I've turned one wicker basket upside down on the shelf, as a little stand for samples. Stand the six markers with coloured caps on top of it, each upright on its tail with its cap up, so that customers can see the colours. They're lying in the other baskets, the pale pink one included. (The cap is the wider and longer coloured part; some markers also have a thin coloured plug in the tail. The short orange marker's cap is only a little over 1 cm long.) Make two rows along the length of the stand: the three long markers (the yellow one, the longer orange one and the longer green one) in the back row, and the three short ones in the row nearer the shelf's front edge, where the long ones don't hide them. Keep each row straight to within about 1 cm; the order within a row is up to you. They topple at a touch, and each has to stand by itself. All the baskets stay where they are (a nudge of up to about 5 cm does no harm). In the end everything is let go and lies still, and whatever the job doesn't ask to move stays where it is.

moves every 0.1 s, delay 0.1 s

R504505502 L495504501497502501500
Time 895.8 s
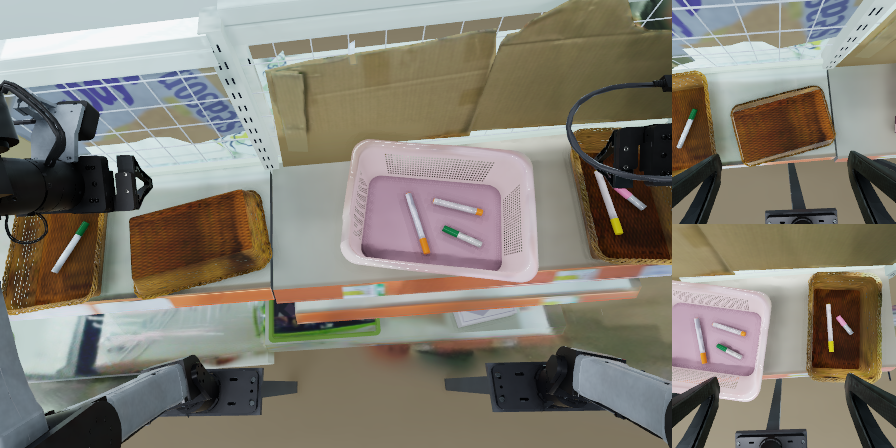C566 R592616319499589546600501501098 L415616317499587549600500501098

R507509504498500500500 L490507501495503501500
R514518508496500500490 L480513503491506502494
R519524512496498500490 L472514504490508503494
R522530514494497500485 L468513507492510503490
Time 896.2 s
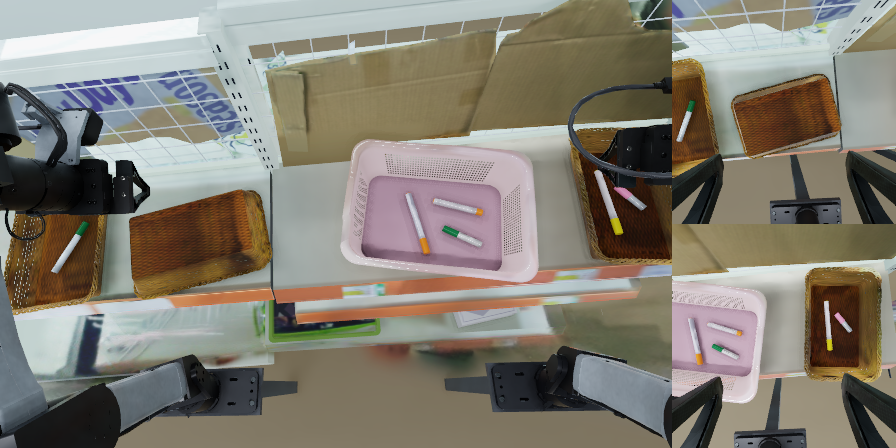C566 R595620321500590544600501499091 L411621317500592539600500500094

R521531514494496500490 L467511508494511503492
R521531515494495500484 L467511508496511503488
R521531515494495500488 L467511508496511503491
R522531515494495501483 L466512508496510503486
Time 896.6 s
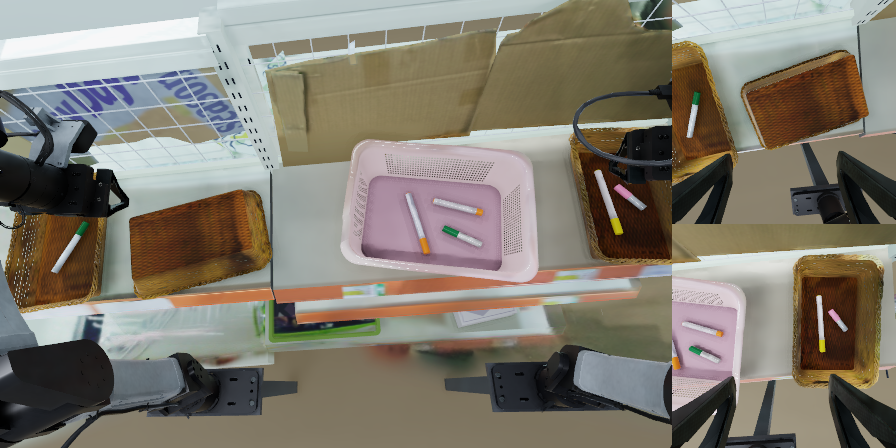C566 R603630325501593537600500498070 L400629318501596526600501493079

R522531515495496501488 L465512509496510503490
R522532514495496501484 L463513508496509503486
R521532514495496501489 L462513507496509504490
R521532514494496501487 L461514507496508504487
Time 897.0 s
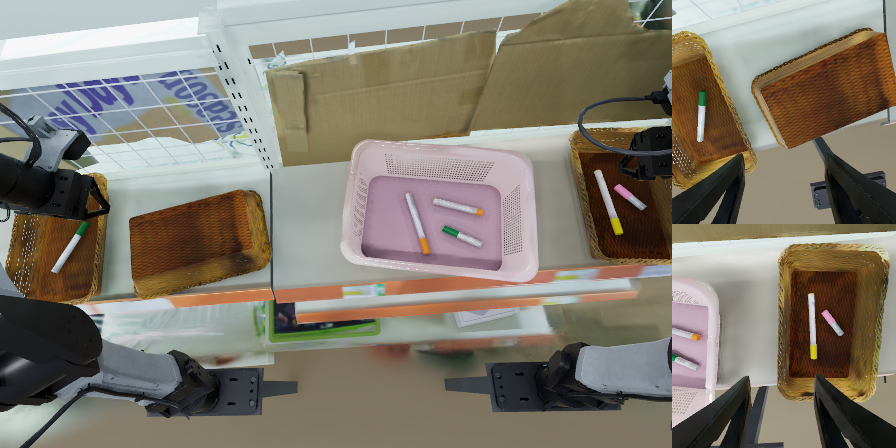C566 R610640331500595530600500499048 L389637319504598518599499485060

R522532514494496500491 L460514507496508505491
R524532514494496500491 L459514508497507505488
R526529515495496499495 L458514508497507505491
R528528516495496498500 L458514508497507505490
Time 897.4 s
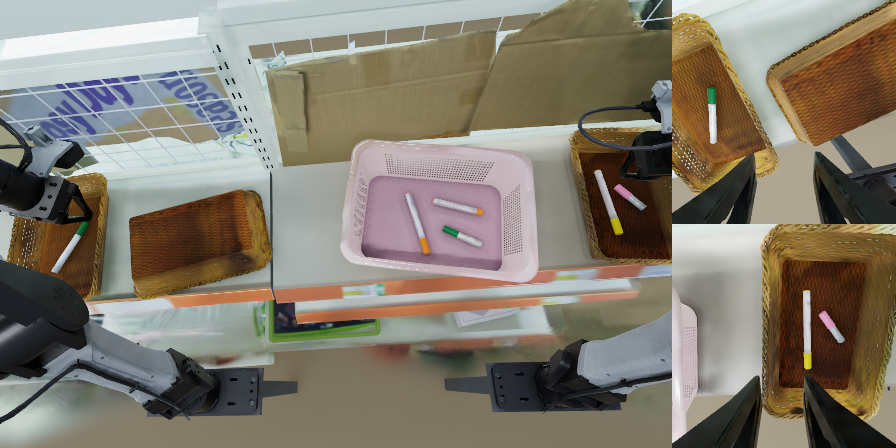C566 R616652334497598521600503501033 L378645320504599509598498479044

R529525518497497497500 L457515508496506505494
R525526516498497497500 L457516508496506505494
R522528513499497497500 L457516507496506505500
R516526510500497498500 L457516506496506505500
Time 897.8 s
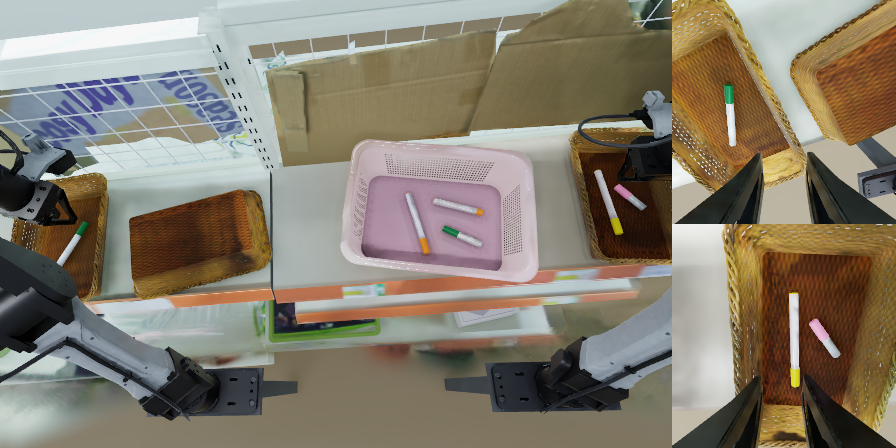C566 R623663339497599515600502502032 L367652321503600502596498474034

R510526505 L457516506496506505500
R505525499 L458518505496506504500
R503523497 L458519504496505504500
R503515497 L470511502497504503500
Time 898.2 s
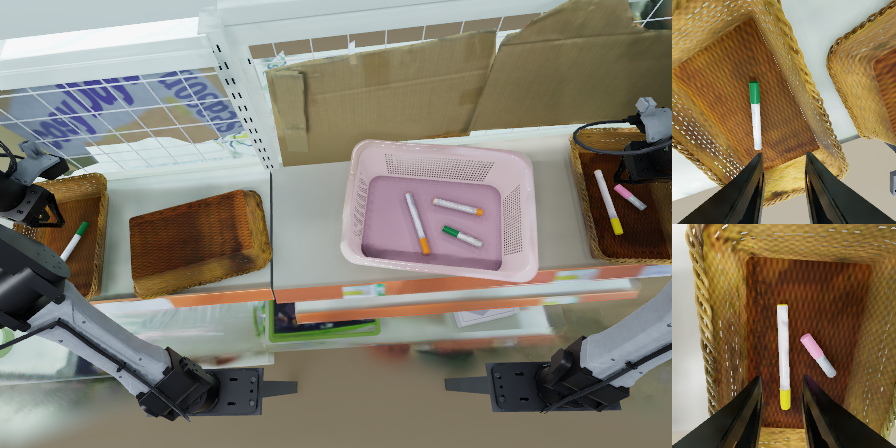C566 R626670341499599516600501503032 L354660323501600497595498469033

R503509498 L476512501498503503500
R503506499 L480512502499503503500
R503505499 L480514503499502503500
R503506499 L482510502
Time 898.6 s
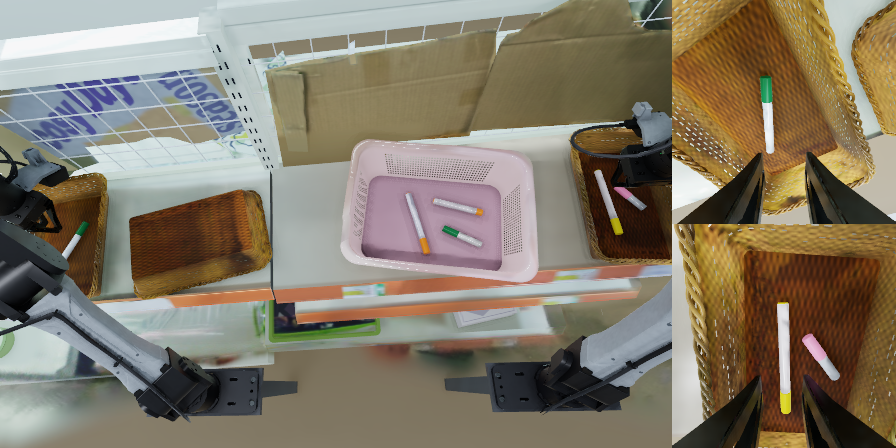C566 R626672341498599516600501503032 L349666323501600492594497465033

R502505499 L485509501
R502504499 L487507502502500503500
L490509501
L494511497
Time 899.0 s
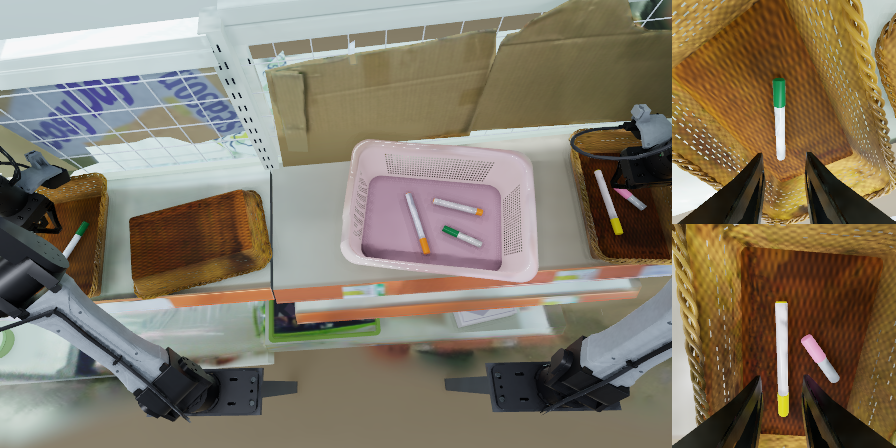C566 R626673341498599515600501504032 L346669325498600493593499464033

L495510496
L495510496
L495510496
L496510495
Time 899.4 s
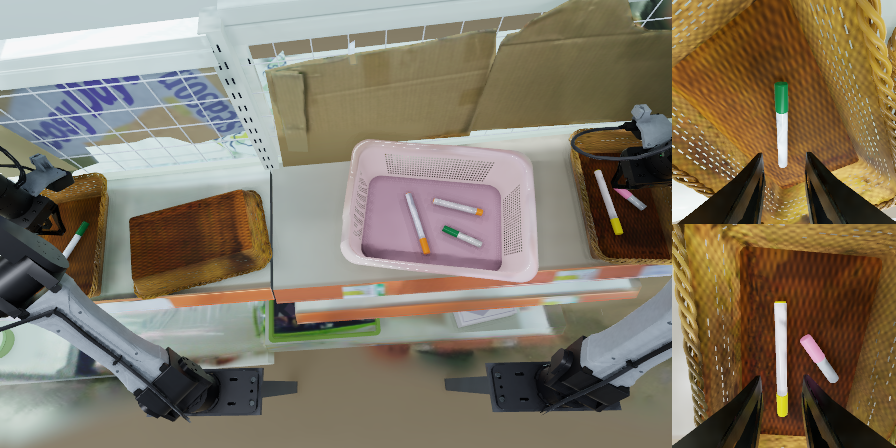C566 R627674341498599515600501504032 L346673325498600493593499464033

L495506496
L495502496
L495500497
L495500497
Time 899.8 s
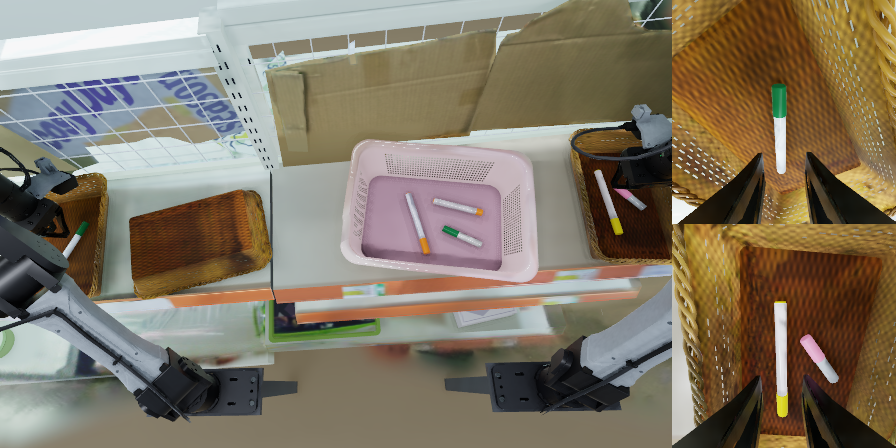C566 R627674341498599515600501504032 L346675324499600492593498464033

L495500497
L495500497
L496500497
L497500498
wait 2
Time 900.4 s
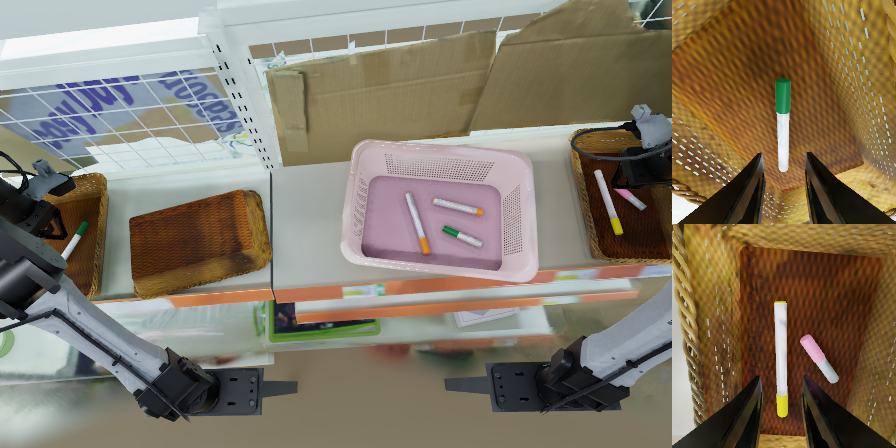C566 R627674341498599515600501504032 L345675323498600492594499465033

hold
R499508500 L499501498
R499517499 L498504496
R499524498 L497511491
R498527497 L496515489
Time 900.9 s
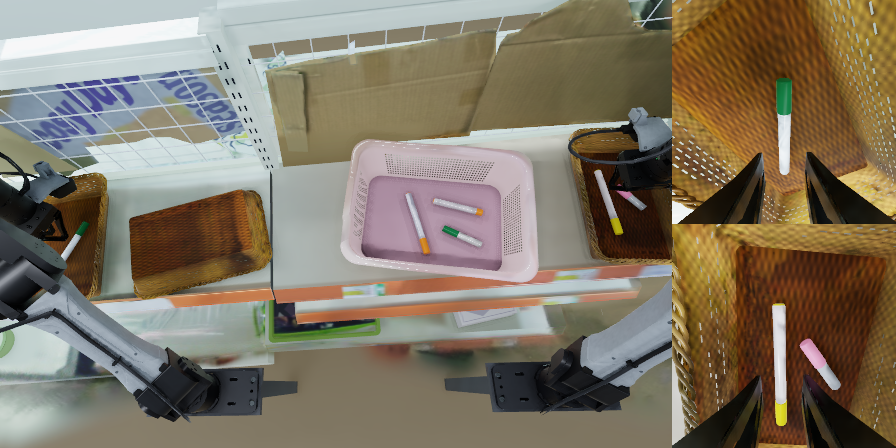C566 R627677341499599516600500504032 L344677323498600492594499465033

R499524498 L496515488
R499521497 L496512489
R499515499 L498508493
R499511499 L499505496
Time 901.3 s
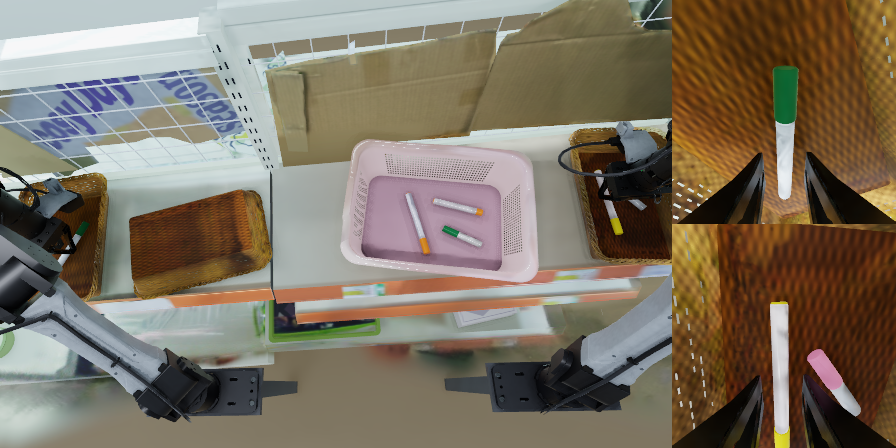C566 R626686341498599516600501504032 L343687319500600491594497465033

R500505500 L499500500
L500500500
R500500500500500500495
R500500500500500500495
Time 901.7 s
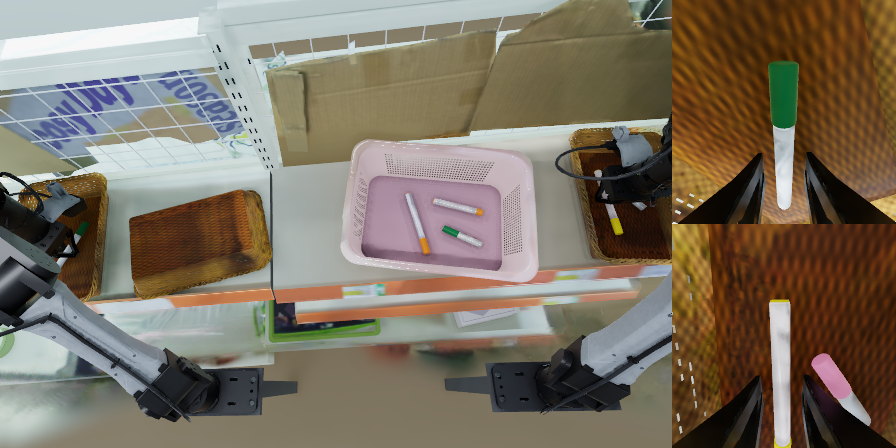C566 R626688340498599515600501504031 L343688318499600492594498465033

L500500500500501500495
L500500500500501500495
L501500500500500500495
hold
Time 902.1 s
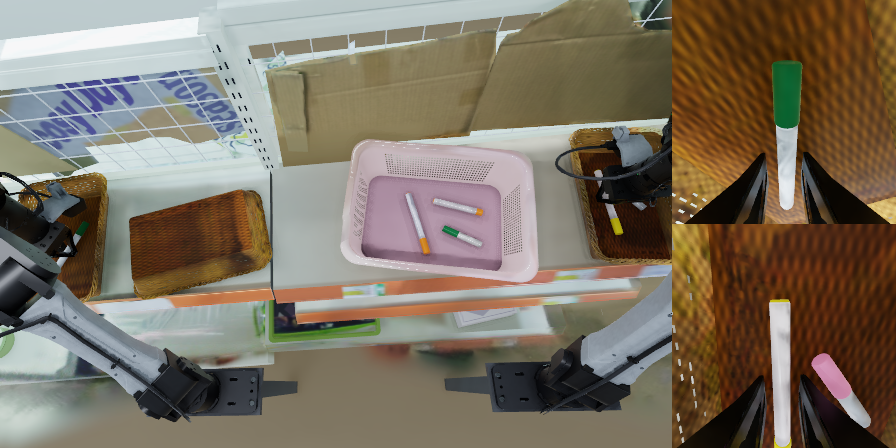C566 R626688340498599515600501504028 L342688318498600492593500464028

R500500500500500500478 L502500499
R500500500500500500478 L503500499
R500501500500500500492 L502500499500500499480
R500501500499500500495 L502500500500500499480
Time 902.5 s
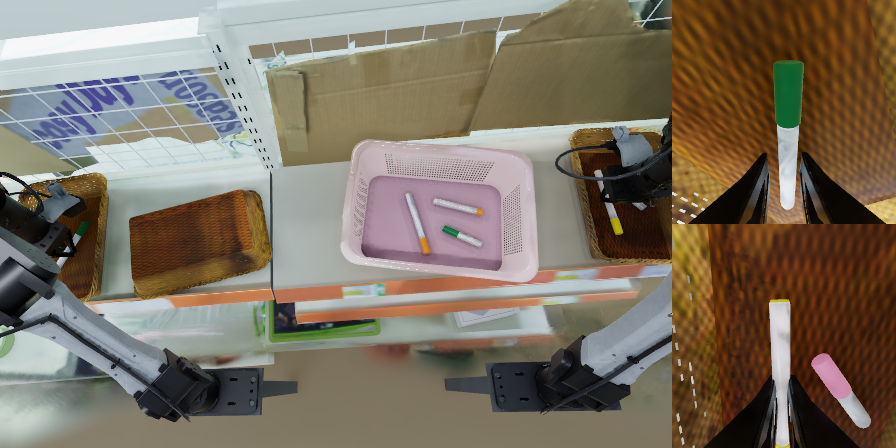C566 R626688340498599515600501504011 L342688318497600492593500464019

R500494500499500500495 L501500501500500499493
R500488500500500500495 L501500501500500499495
R500474502 L501494501500500500495
R501462503 L501488501500500500495
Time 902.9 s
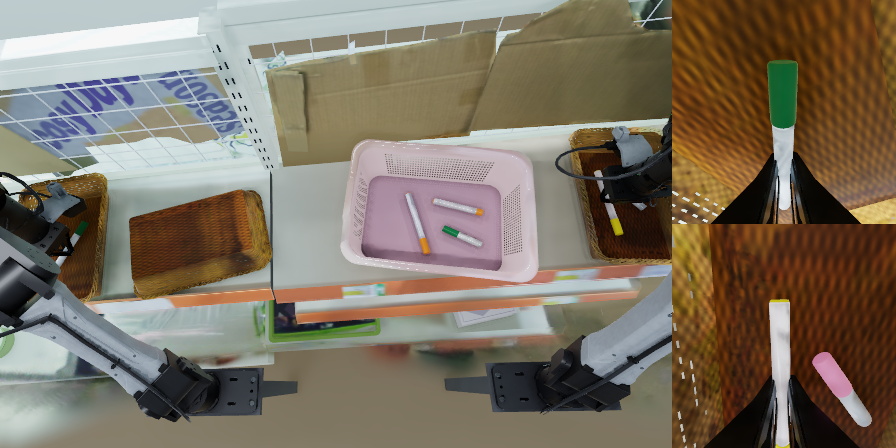C566 R626687339497599513600502504011 L343688318498600492593499464012

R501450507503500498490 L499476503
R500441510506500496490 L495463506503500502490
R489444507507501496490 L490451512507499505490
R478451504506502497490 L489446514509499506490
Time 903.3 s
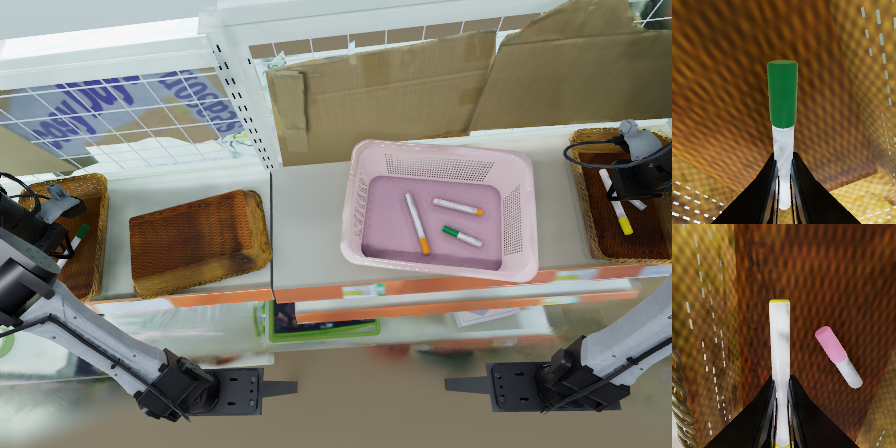C566 R625679337495599509600505504011 L346684316503599488593493464012

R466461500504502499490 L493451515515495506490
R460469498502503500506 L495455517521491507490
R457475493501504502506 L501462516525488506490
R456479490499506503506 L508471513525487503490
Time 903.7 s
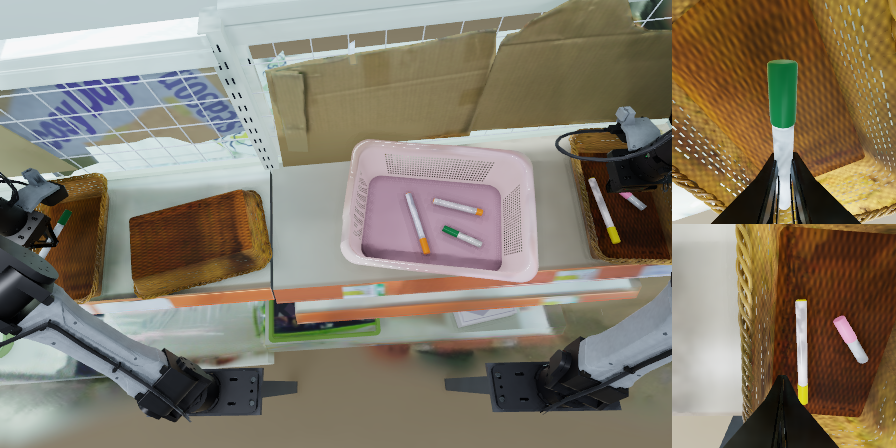C566 R616670336496599510600504504001 L344673319498600501595502468012

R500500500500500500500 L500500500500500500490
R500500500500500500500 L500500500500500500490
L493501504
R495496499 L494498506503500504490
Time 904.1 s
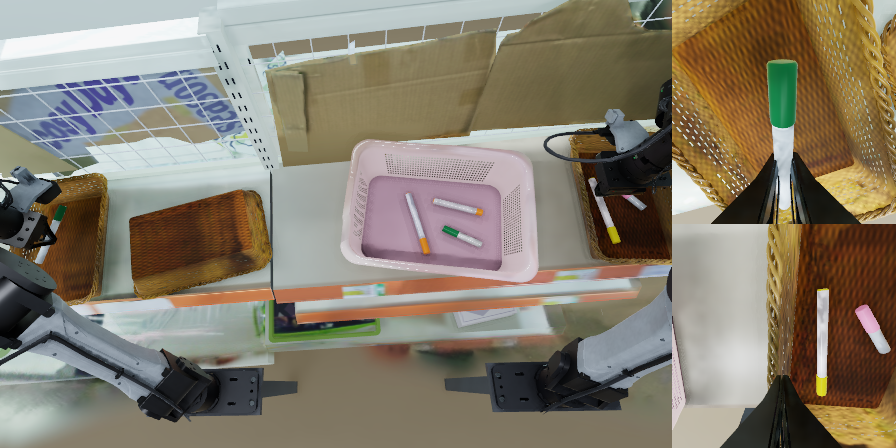C566 R612669334495600507600505501002 L346671319497600509596505473012

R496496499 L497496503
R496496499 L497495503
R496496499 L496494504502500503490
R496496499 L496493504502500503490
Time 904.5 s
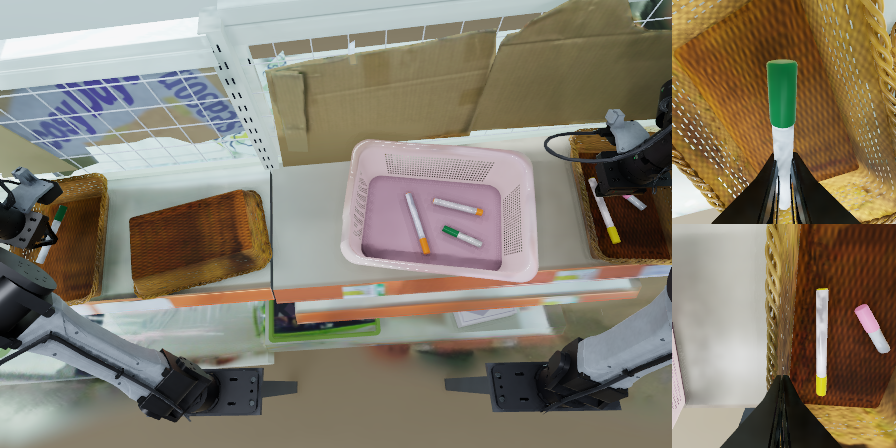C566 R612669334495600507600505501002 L346672319497600509596505473012

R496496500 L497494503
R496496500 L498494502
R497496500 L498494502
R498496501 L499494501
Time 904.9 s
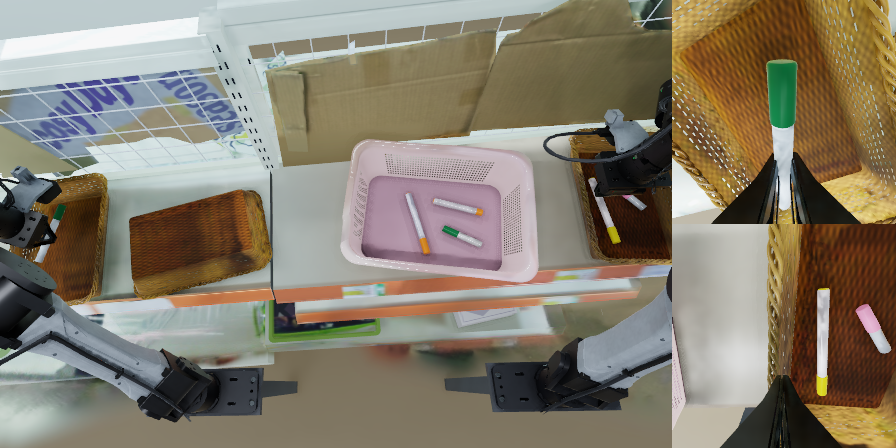C566 R611669334495600507600505502002 L345671320496599510596507473012

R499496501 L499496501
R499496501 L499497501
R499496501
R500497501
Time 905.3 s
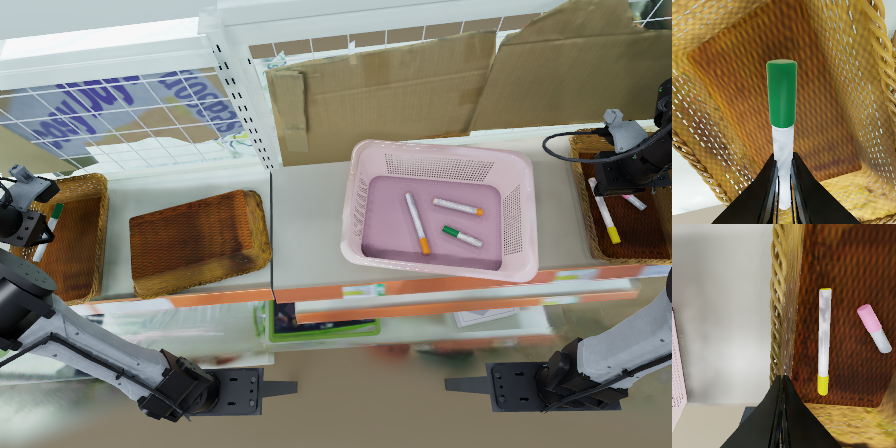C566 R611668334495600508600505502002 L345670320495599510596508473012

R500499501
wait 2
R505500502499499499507 L499493501
R510501502498498499507 L499486501
R520503504496497498514 L500474503504499500490
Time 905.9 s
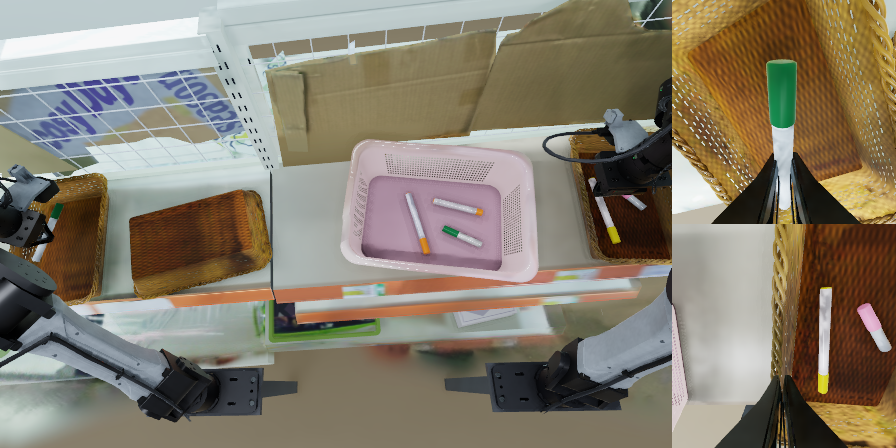C566 R611668334495600507600505503006 L345669320495599510596508473012

R530507507495496496512 L500466505507497500490
R533513506493496496510 L504468508514495500490
R533516503493497496505 L507473512521492500490
R528515502494497496500 L513481511524490497490
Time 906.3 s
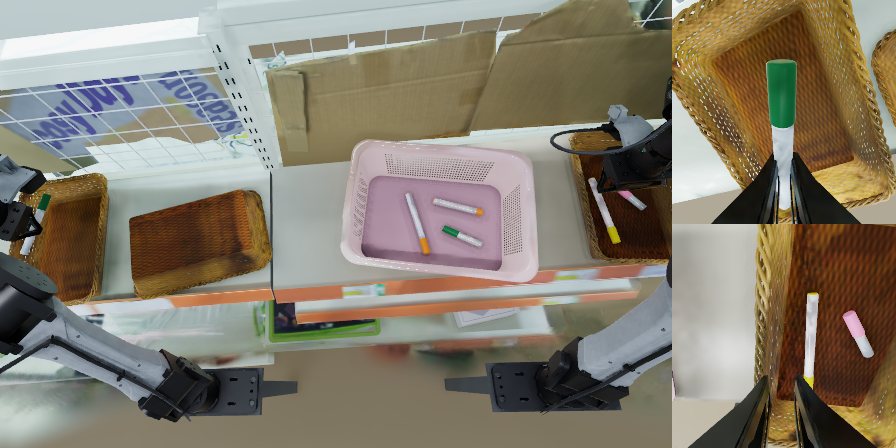C566 R616669336496600503600504508022 L345660322491598518596513475012

R523514501495498496500 L521491508523490492490
R517511500496499497500 L525496509523491489490
R513509500497500498500 L527496511524492488490
R512507501 L530494511525494487490
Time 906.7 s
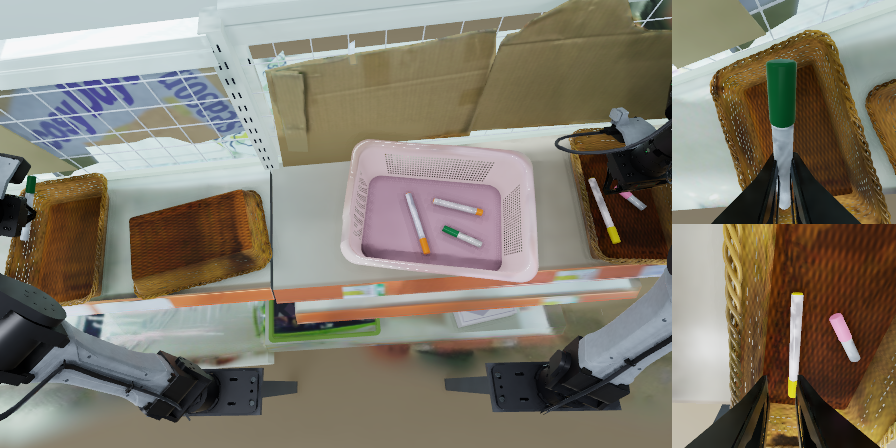C566 R619671336499600500599501511023 L349653326485588545597522489012

R511507501 L531492511525495486490
R511507501 L534492510524497485490
R511507501 L535493510524498484490
R508506500 L538495509524500484490
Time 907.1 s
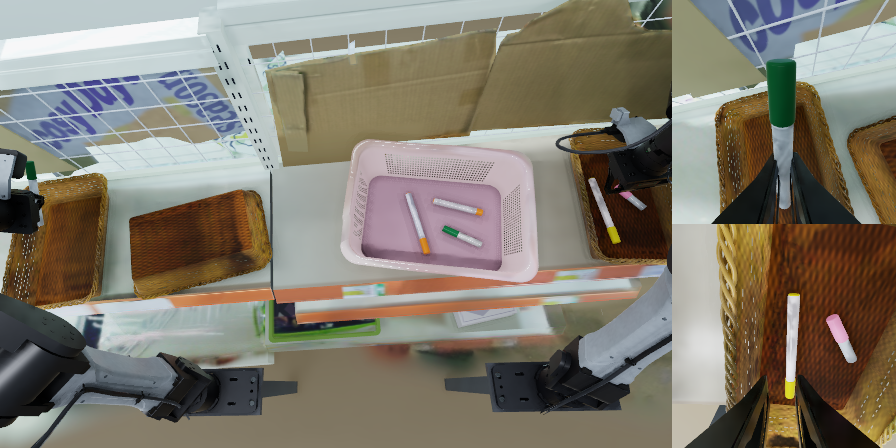C566 R621671336499600499599501511023 L355647330486574565598521498012

R505503500 L540496508524502483490
R502501501 L544498506523505482490
L547499505522508482490
L549502501520511481490
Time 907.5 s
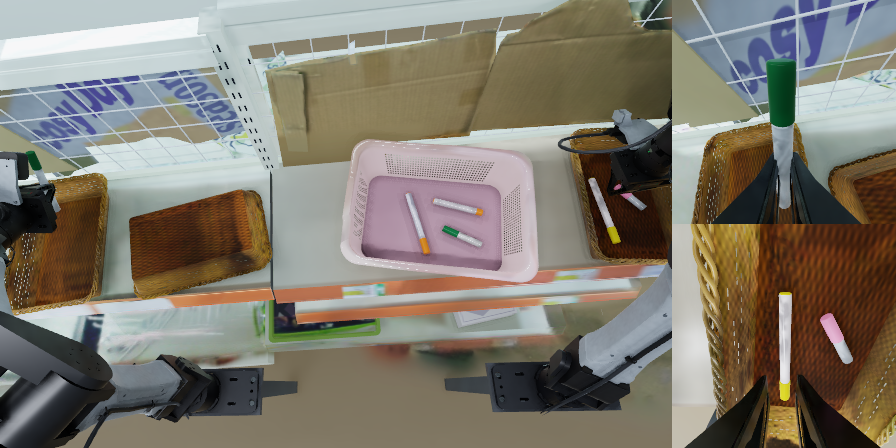C566 R622673336500600498599500510023 L364642333489552584599516503012

L551505499519513481490
L554509494518516482490
L556512490516517482490
L556517485513519483490
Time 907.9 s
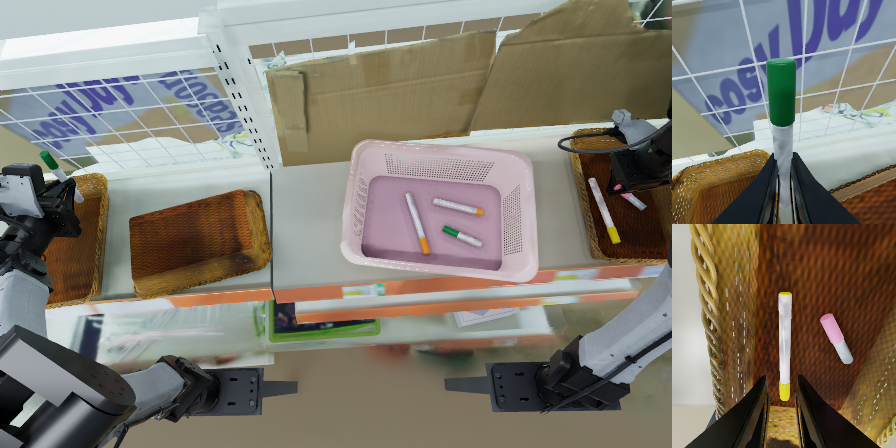C566 R622673336500600498599501510023 L378640333503526597599511494012

L554520482511520483490
L540519486505516485490
L532525487501513486490
L525527488501511490490
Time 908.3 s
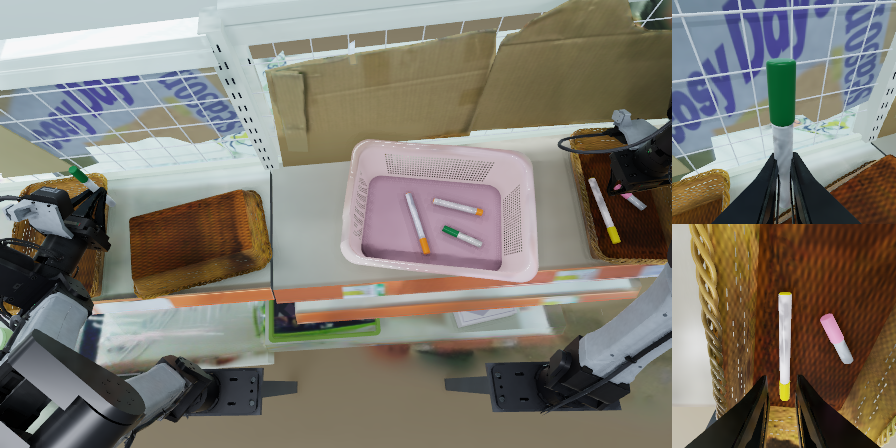C566 R622673336500600498599501510023 L389642330517513598598507482012

L523533488500510490490
L518537491497508489490
L512534493495505490490
L508530495495503491490
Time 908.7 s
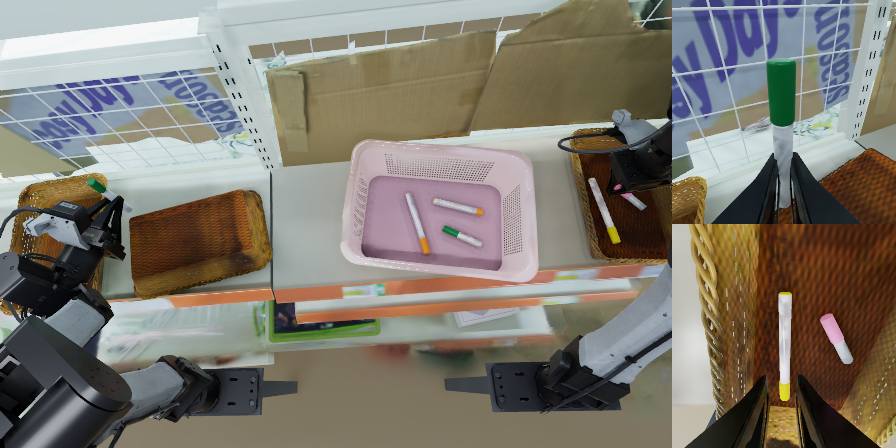C566 R622673336500600498599501510023 L394646328525507597596506474012

L507526496496502493490
L506525496495502493490
L506524496495502493490
L506523497496502494490
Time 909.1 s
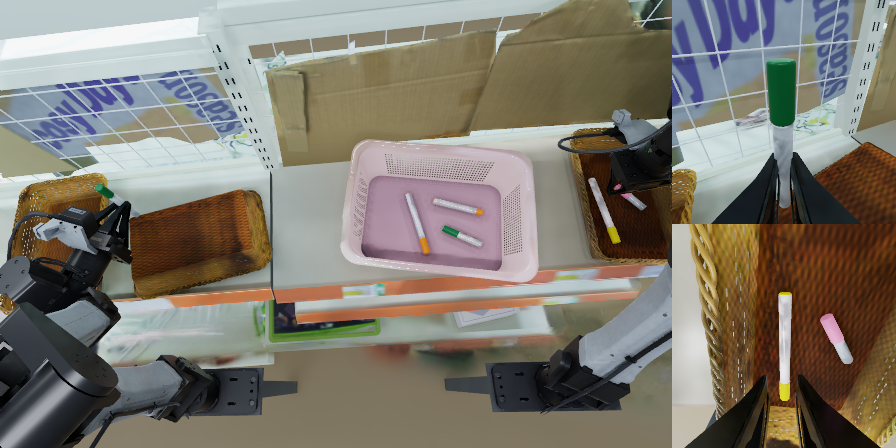C566 R622673336500600498599501510023 L395650328526507596596505474012

L506524496496502494490
L506523496495502493490
L506519496495502494490
L506516496496502494490
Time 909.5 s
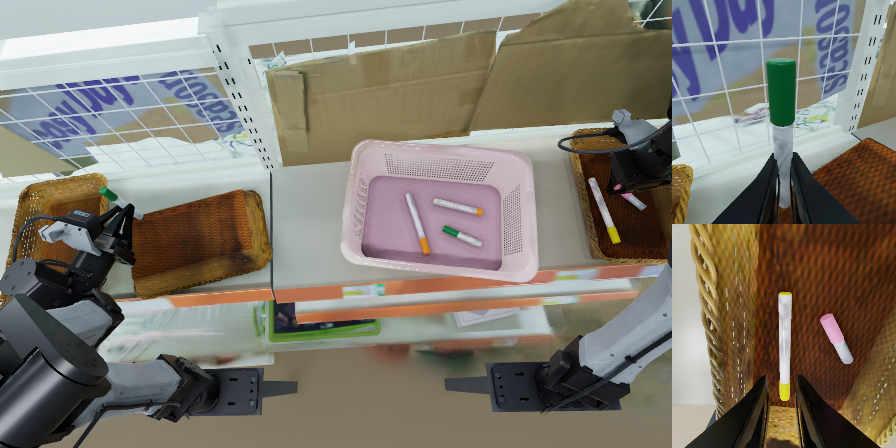C566 R622673336500600498599501510023 L395653328526507596596504474012

L506515496496502495490
L506515496496502495490
L506515496496502495490
L504512497497502496490
L503507498498501497490
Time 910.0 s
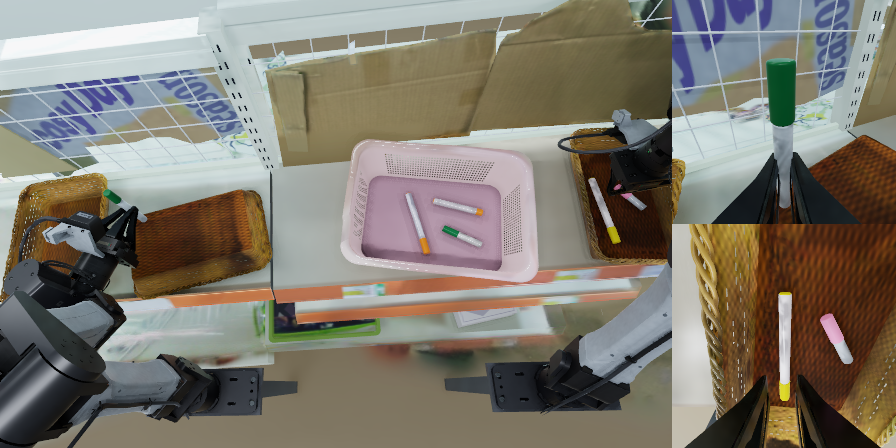C566 R622673336500600498599501510023 L396655327527508596596501472012

L501503499
hold
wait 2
R501509499 L499506499500500500490
R501518499 L500512498501500501490
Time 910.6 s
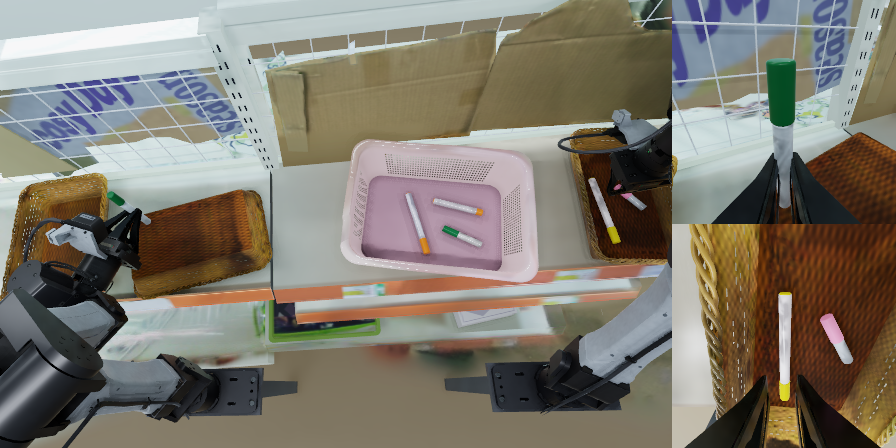C566 R622673337500600498599500510023 L397657327529509595596499471012

R501528496 L500515498
R498535491497501502500 L499515498
R497535490496501502500 L498511498
R497531491497500502500 L498508499
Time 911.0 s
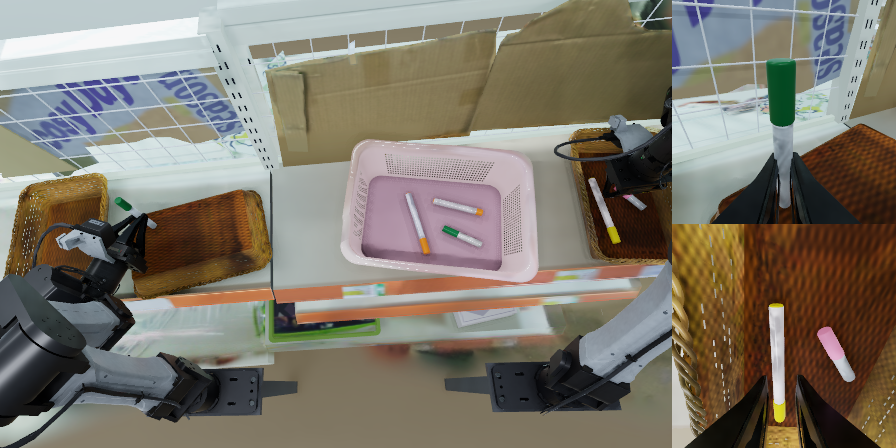C566 R624680338501600500600499509023 L397662327529509595596499471012

R496524491497500502500 L498504499
R496519491497500502500 L498504499
R496514492 L498503499
R496511493 L498503499
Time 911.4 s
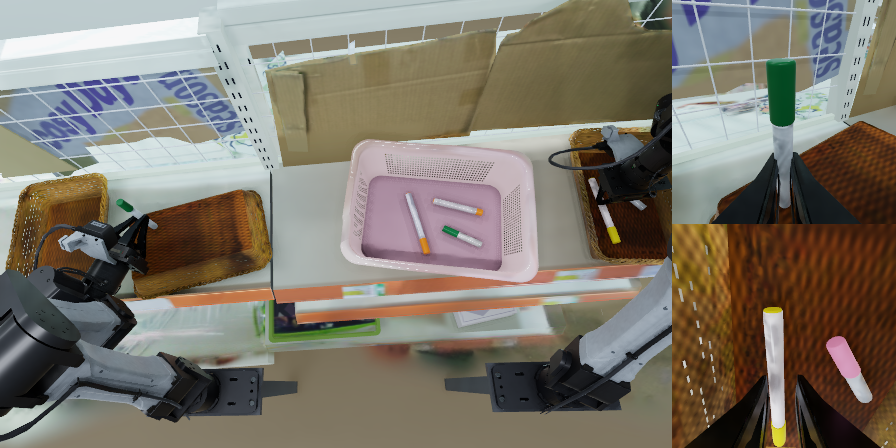C566 R624685337500600499600500509023 L397662327530508595595500470012

R496509493 L498503499
R496508493 L498503499
R496508493 L498503499499498500533
R496508493 L498503499499498500533
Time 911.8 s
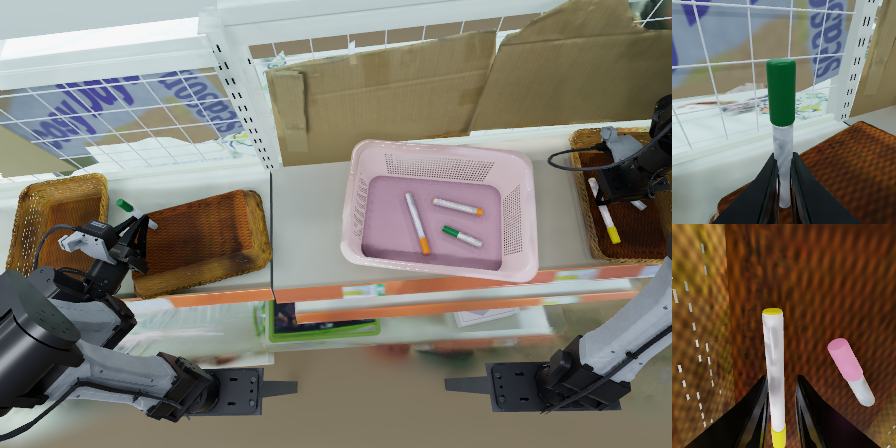C566 R624686337500600499600500509023 L397662326530508595595500470017

R496506494 L498502500500499500521
R498503497 L497498502
R499501499500500500482 L495495496
R499500500500500500482 L494493490
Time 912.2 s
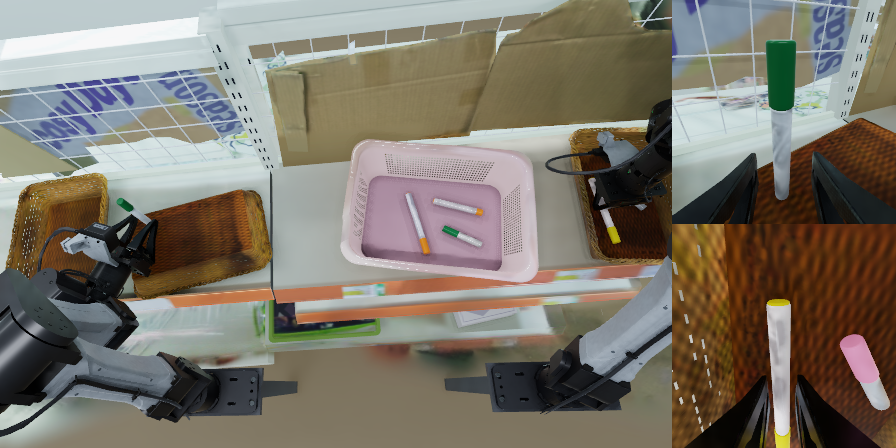C566 R623688336500600497600501509018 L397664326529509595596498471043

R499500500500500500494 L493488480502501502500
R500500500500500500495 L495482472504503504500
R499494500500500500495 L508476472505506507500
R499488500500500500495 L522472476506509509500
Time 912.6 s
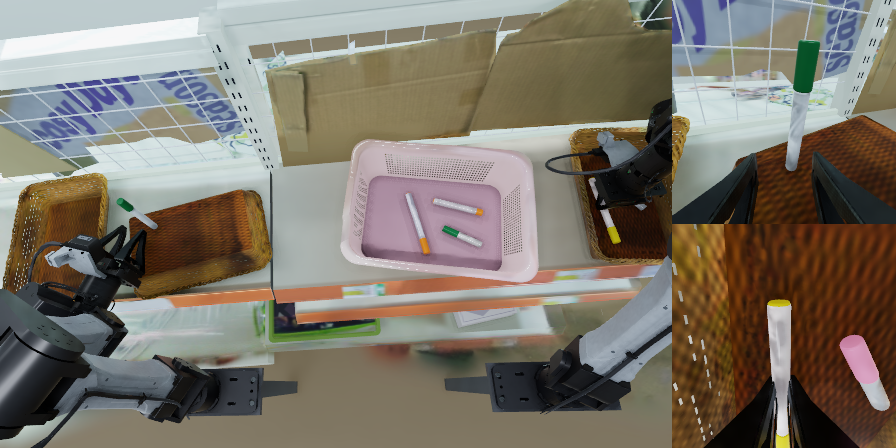C566 R623688336500600498600501509011 L393664319524511596597491477043

R500475500 L535470487509511513500
R500462502 L539471496510512514500
R501451507504500499490 L543478501507513510500
R501443511507501498490 L546481503505513507500
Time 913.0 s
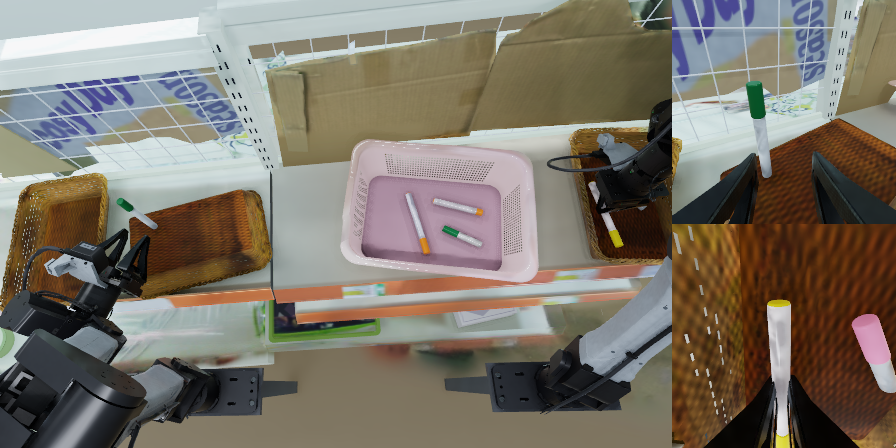C566 R622684333497600491600504509011 L401656315530509595595502470043

R489446508506503501490 L545483504504512507500
R478453506506506504490 L543485504503512506500
R467463503505509507490 L541486505504512506500
R459468503504510509490 L541486505505512507500
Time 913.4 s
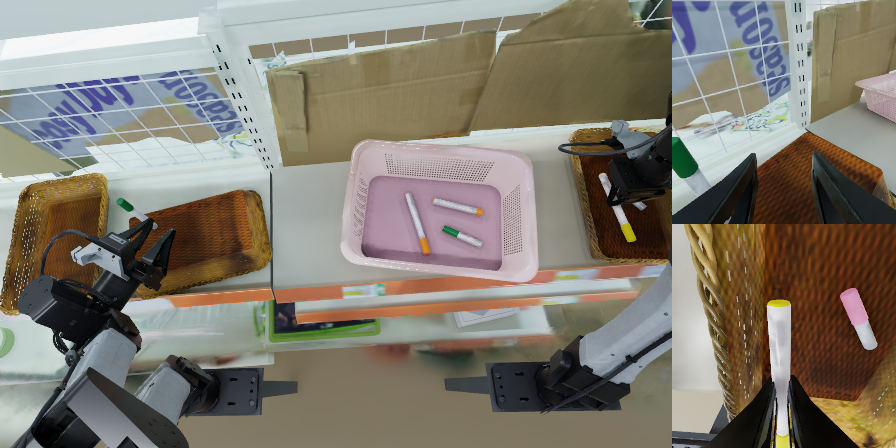C566 R619673331493599490600507506011 L416650317543508590589512456043

R454470503503510511490 L541488504505512507500
R453473501503511512490 L541488504506512507500
R452475500502512513490 L541489504507513508500
R450476498501512513490 L541490505508513508500
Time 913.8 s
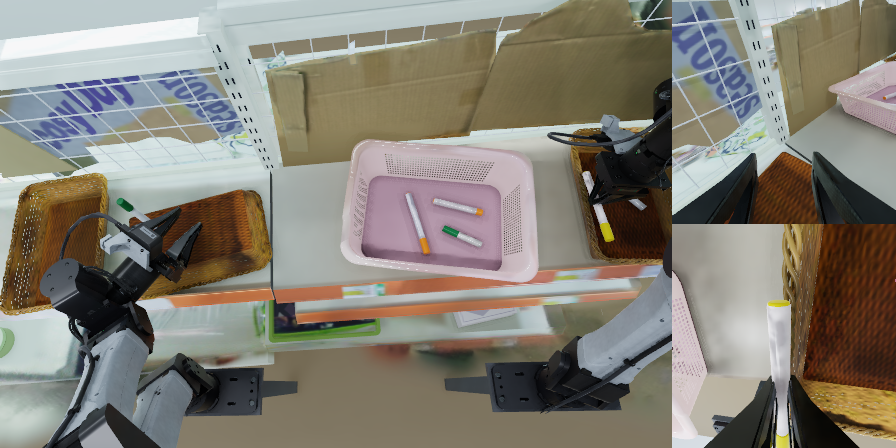C566 R607668329482598489598518497011 L430647319556507582580520444043

R449477497500512514490 L541488505510514509500
R449478497500512514490 L541488506511514509500
R448478497499513515490 L540487507513515509500
R448478497499513515490 L540485508514515509500
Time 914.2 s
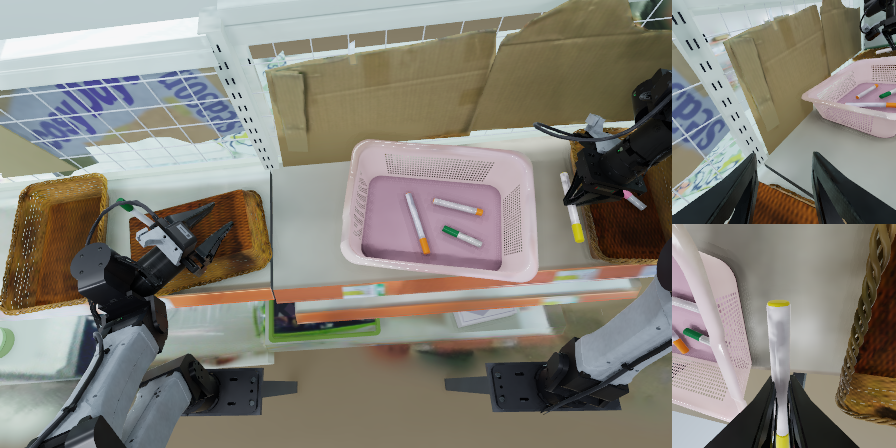C566 R593665328469594488595529487011 L444647319569507572567529432043

R447478498499513516490 L540483509516516508500
R447478498498513516490 L541482509517516508500
R447478499498513516490 L542485509517517507500
R447478500498513516490 L543486508518518506500
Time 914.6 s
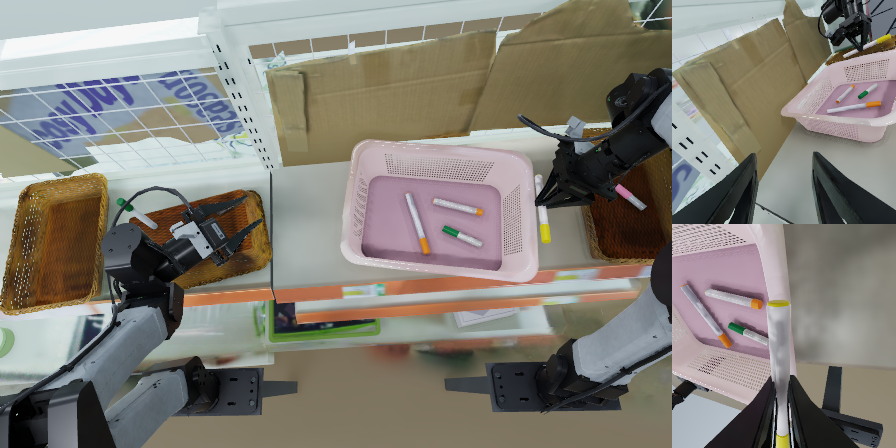C566 R579662326455589488588541475011 L458646321581506558551541425043

R447478501498513517490 L543488508518518505500
R448478502498513517490 L543489507518519504500
R448478502497513517490 L544490506519520503500
R447478502497513517490 L545491504519521502500
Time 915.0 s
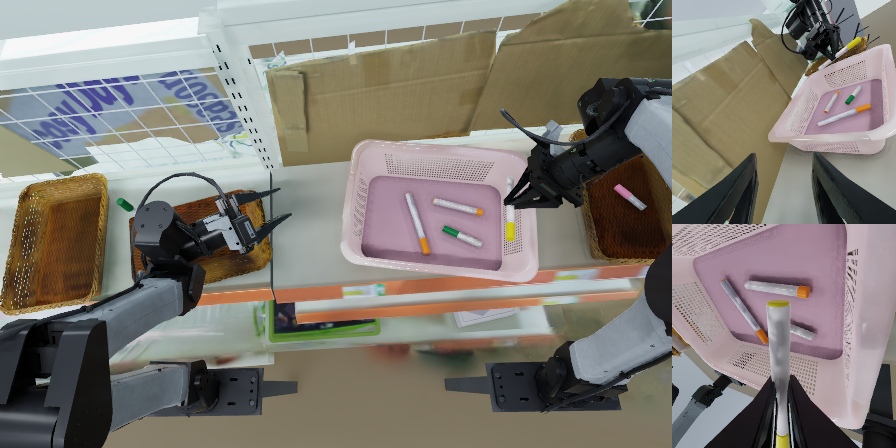C566 R565660326443581490578551465011 L471646324590503543534555424043

R447477502496512518490 L546493502519522500500
R448477501495512518490 L546494501519523499500
R449478501494512518490 L546496500516522499500
R449478501493512518490 L545496498514520499500
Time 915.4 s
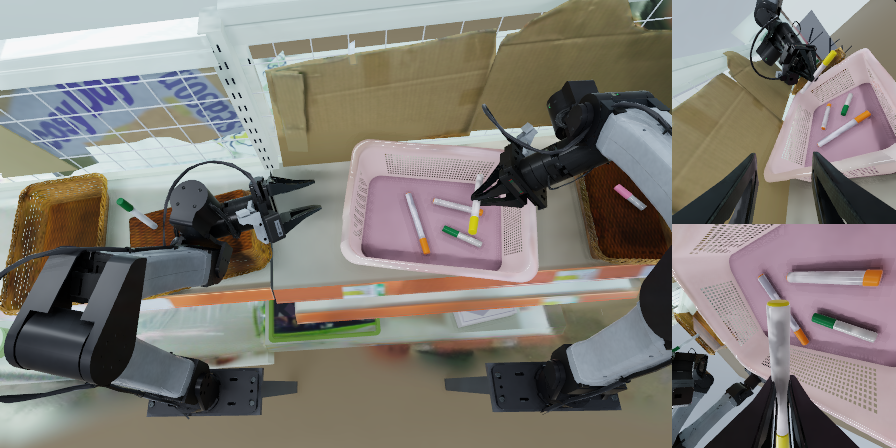C566 R550658328431573496567561456011 L485647327597499523518568429043

R449477500492512519490 L541493497512515499500
R450477500491512519490 L536492497510510498500
R451478499489512519490 L528491498507507498500
R452479498487511518490 L523492500505504499500
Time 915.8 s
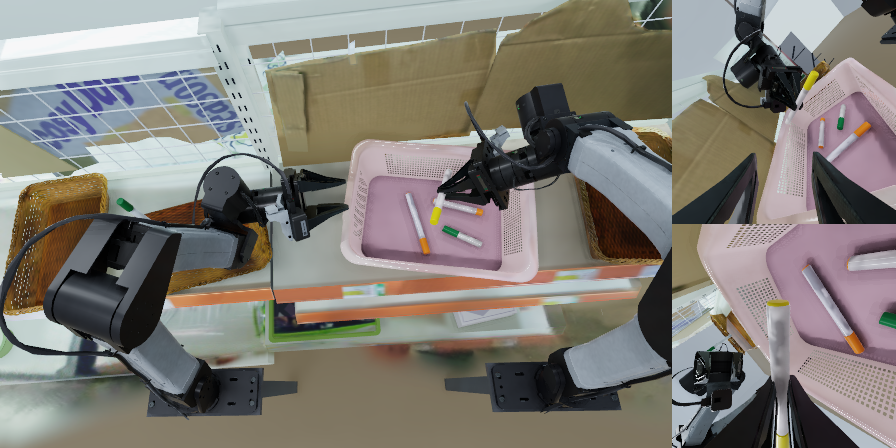C566 R535656331421561504551570450011 L496648327600497509508573433043

R467481494487508513490 L516491502504502499500
R470482493487507512490 L511491502504501499500
R472482498491507512490 L508491502504501498500
R470483497492505512490 L508491502504501498500
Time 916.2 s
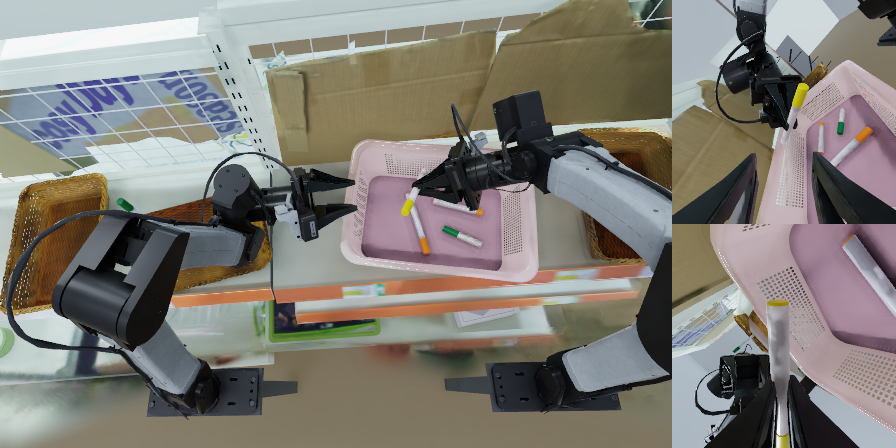C566 R525655333414551508538572442011 L499648327600497507506574433043

R479485493491503508490 L508492502503501499500
R482486493492503507490 L508492502503501499500
R483486496495502507490 L506493501503501499500
R483487496496502507490 L503495501
